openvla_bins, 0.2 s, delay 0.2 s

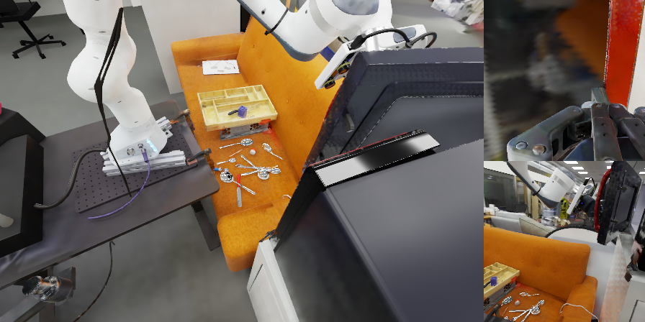R 272 -30 410, 4 99 -11, -1 11 99, 0. Camera 1038, 0 -58 -81

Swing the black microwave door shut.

128 131 126 128 128 128 0
